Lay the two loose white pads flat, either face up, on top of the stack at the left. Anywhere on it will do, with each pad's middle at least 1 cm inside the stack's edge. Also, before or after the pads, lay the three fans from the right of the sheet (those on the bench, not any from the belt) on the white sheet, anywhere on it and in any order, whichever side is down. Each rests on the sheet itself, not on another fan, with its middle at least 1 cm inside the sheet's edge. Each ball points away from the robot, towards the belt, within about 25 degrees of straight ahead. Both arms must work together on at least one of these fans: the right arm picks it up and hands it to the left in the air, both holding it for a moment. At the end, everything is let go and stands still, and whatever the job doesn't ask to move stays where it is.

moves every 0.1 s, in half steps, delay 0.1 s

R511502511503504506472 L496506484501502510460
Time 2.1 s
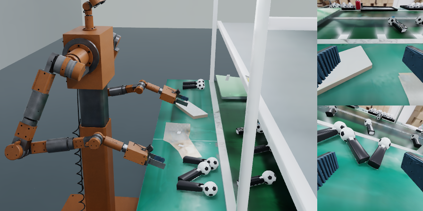C520 R503693600593537493503474403088e357675594 L540691789592537491490499400088e397685805

R522506518507510509472 L489514467504502522460
R546502538512518515481 L486516437507504533468
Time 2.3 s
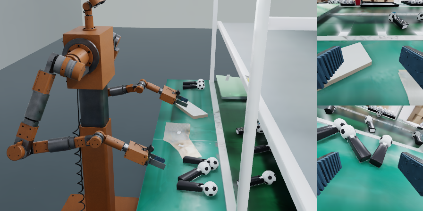C520 R505694602591541491501476403067e361678600 L539694787589545491490500400066e400686803

R559506550516524523493 L482520417506506546480
R573502565520528524500 L481518407507508552492
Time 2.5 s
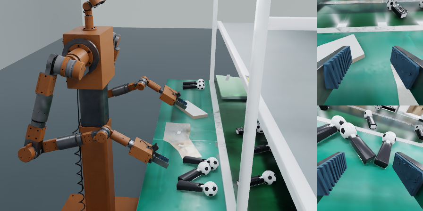C520 R510696607586549486494481402063e372683615 L536697778579561491488501401050e410689799

R579502571523530526500 L482518403509508551500
R582502578525530526500 L484516399509508551500
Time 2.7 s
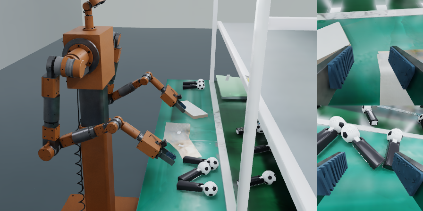C520 R518696614578559480485487402062e389685634 L534700769565576492485502401048e424689790

R582502578523530526500 L482518401509506553500
R580502581523530526500 L482518403509506553500
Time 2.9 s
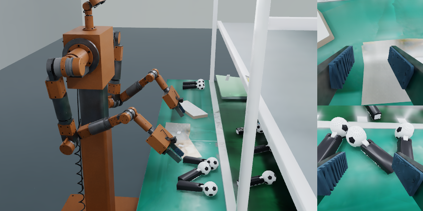C520 R526697621569568476474492404062e406681650 L531703759547588494483502402047e438687779

R580502581523530528500 L480520403509506553500
R574504573521526526500e636450539 L483518409509506549500
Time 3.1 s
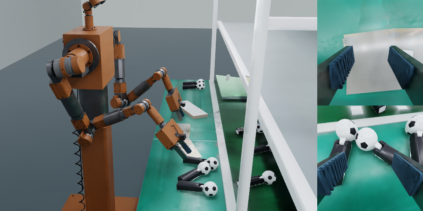C520 R534698629558577474463496407062e421675659 L529705748528596496479502402047e449683769

R567500566518522520500e619462504 L482518415507506548500
R548500539510514515500 L486512439506504536500
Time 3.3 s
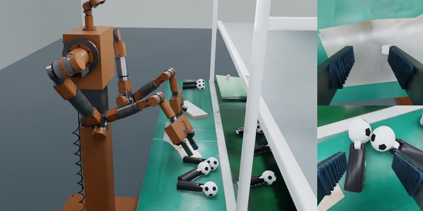C520 R539698635551582475457499410062e431671662 L527707741514599497477501403047e455679763

R533502525507508511500 L492506461504502522500
R515504513505504506500e529496485 L496504484503500510500e520490496
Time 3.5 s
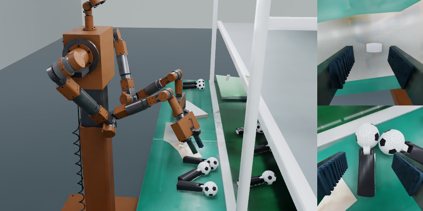C520 R544697639545586475452500412062e440668662 L526708734502600499475500403047e461674757

R504506504e508508483 L498504498e509500509
R500506496 L498502504
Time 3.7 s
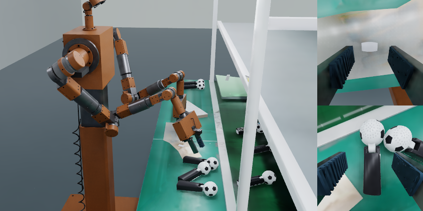C520 R545698640544586476452500412062e441668661 L526708734500600499476499403047e462674757

R498506498 L496502502
R498508498 L498504502
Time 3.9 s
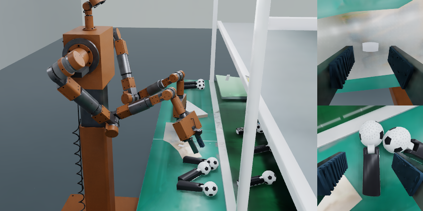C520 R545698640544586476452500412062e441668660 L526708734500600500476500403047e462674757

R498508498 L498504502
R498504498
hold
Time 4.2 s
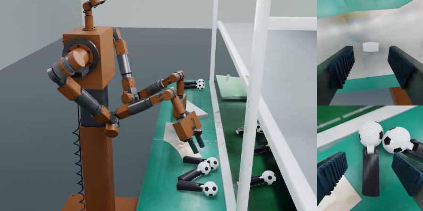C520 R545698640544586476452500412062e441668660 L526708734500600500476500403047e462674757

hold
R508522495 L498520502
R513544489 L496538502
R509566489 L494546503
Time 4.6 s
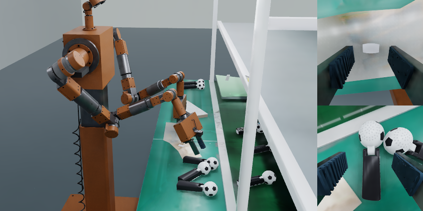C520 R547701639545586476452500412062e441669659 L526712734501600500476500403047e461675758

R503582494e486530457 L496544502
R498566496e488528459 L498530500
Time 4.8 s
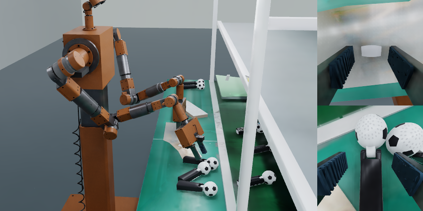C520 R547710639545586476452501412062e440672655 L525716734501600500476500403047e459676759

R499542492 L498518500
R500520498 L498508500e503504514
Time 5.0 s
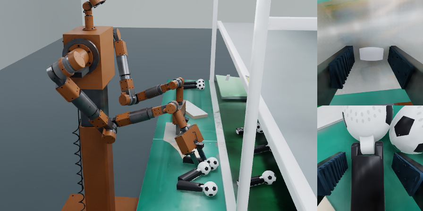C520 R547715637544586475452500412062e439674653 L525718734500600500476500403047e459677760

R498506500 Le505502512
hold
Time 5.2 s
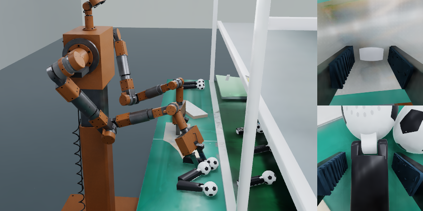C520 R547715638544586476452500412062e439674652 L525718734501600500476500403047e459677761

hold
hold
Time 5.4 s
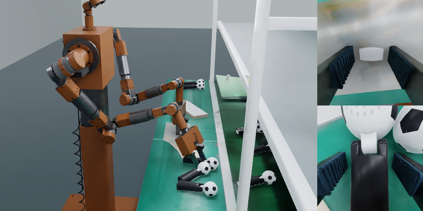C520 R547715638544586476452500412062e439674652 L525718734501600500476500403047e459677761

R500500500500500500460 L500502500500500500473
R500502500500500500460 L500502500500500500473
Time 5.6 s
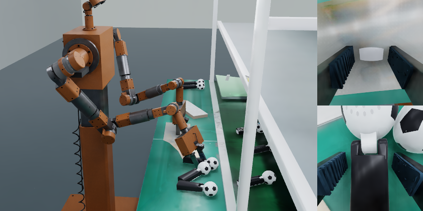C520 R547715638544586476452500412052e439674652 L525718733501600499475500403039e459677761

R500500500500500500460 L498504502500498502481
R500500502500500500460 L498498502500498500490
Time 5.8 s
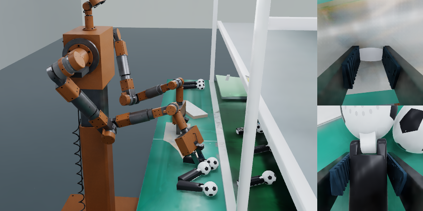C520 R547715638544586476452500412042e439674652 L525718733501600499475499403030e459677761

R500500500500500500460 L500500502500500500490
R500500500500500500460 L498502500500500500490
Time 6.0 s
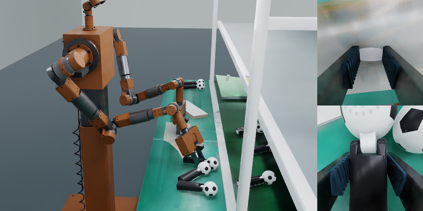C520 R547715638544586476452500412041e439674652 L525718734501600499476500403030e459677761

R498478502 L500482504
R498456504 L501464508
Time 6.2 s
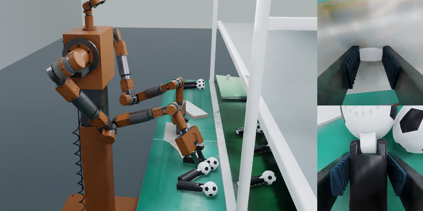C520 R546715638543587476452499412041e439674653 L524717734500600500476500403030e460676761

R492444537500498498490 L512458539
R483440570500496498490 L523458568
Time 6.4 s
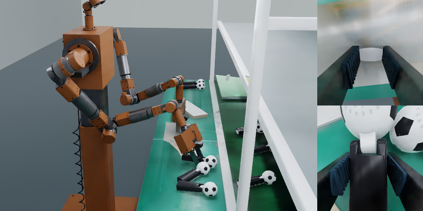C520 R545709640544586475452499412041e439672655 L525713737500600499476499403031e462676762

R474462605502488500490e486494525 L531472595
R470484620502482500490e477502516 L533486607
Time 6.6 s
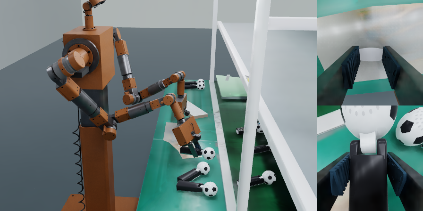C520 R543704651545586478455500411041e438671658 L528709747500600499476499403031e465676767

R466494622498482500490 L533492615
R464500624500484500490 L535492613
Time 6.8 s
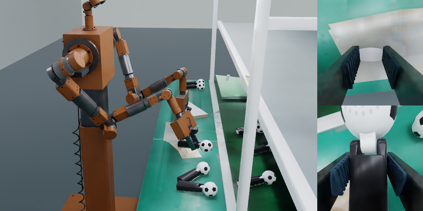C520 R540703663547586480461500408041e435671661 L532709759500600499476499403031e468676774

R464500628500484500490e480494524 L535492613
R464500626500484500490e489494515 L535492615
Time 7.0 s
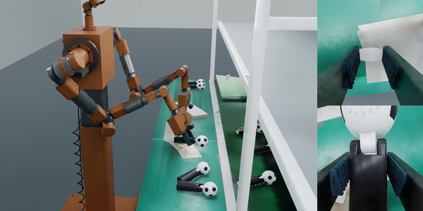C520 R535704677547587483466500406041e433670664 L535708770500600499476499403031e471676781

R466498622500484500490 L533492615
R464496624500486500490 L533492615
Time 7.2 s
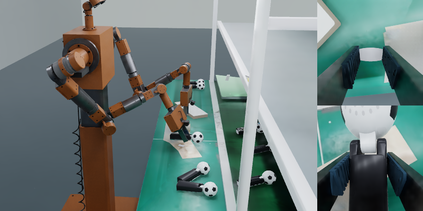C520 R532704690548587486472500404041e431668667 L539707782500600499476499403031e473675789

R479498574500492500490e510496501 L521494566e517490547
R479500572500488500490e517500492 L519496566
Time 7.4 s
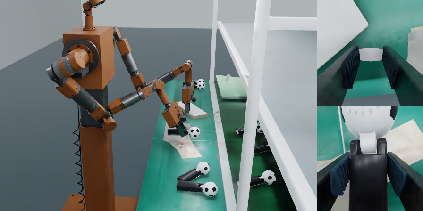C520 R527704701547587489476501403041e431667669 L542706792500600500477500403031e475674795

R492502543498492498490e517502490 L512498545e511492531
R496498520e517504486 L506498523e505496514
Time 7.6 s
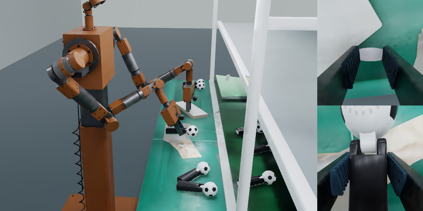C520 R526704707548587490480500402041e433668668 L543706798500600500477500403031e476673798

R489498547500492498490 L514498545
R487500550500492500490e512494503 L513498547e511490529
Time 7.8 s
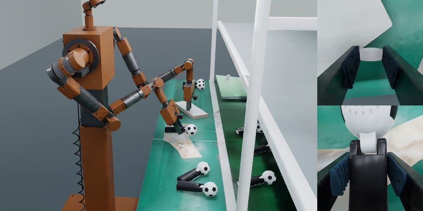C520 R526705709549586490481500402041e434667668 L544706799500600499475499403031e477672801

R485508554500494500490 L516498559
R497510526e520496494 L511502533e508492521
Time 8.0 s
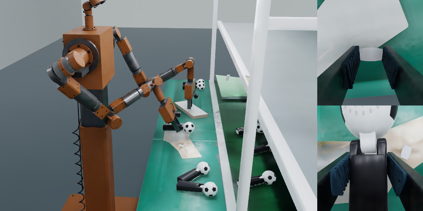C520 R525705714549587492483500401041e435667668 L545706804500600500476500403031e478671804

R495504513e523502484 L504500516e503496510
R495508531 L509502533
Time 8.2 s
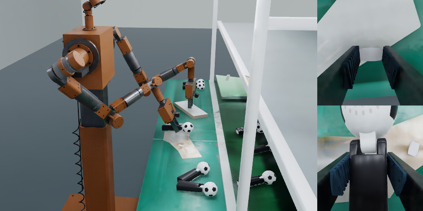C520 R524706716549587492484500401041e437666668 L546706808500600500477500403031e478670806

R495530529 L512514543
R495544515 L507524531
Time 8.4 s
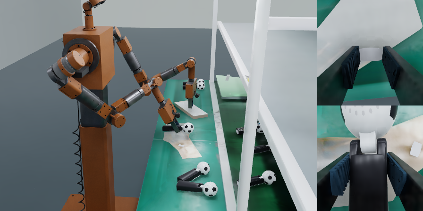C520 R523708721550586492484500401041e438666668 L548707813501600500477500403031e478670808

R500538500e514510479 L503530510
R498530498e520508476 L498530504
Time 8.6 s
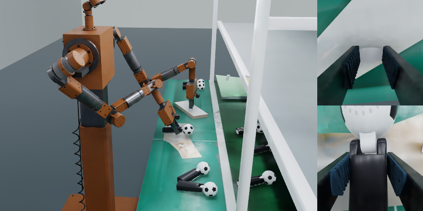C520 R522714721549587492484500401041e438666667 L549710813501600500476500403031e478670809

R502514498 L498518500
R502504498 L498506500
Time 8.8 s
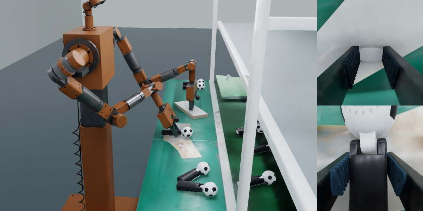C520 R523715721550586492484500401041e439667665 L548713813500600499477500403031e477671809

hold
hold
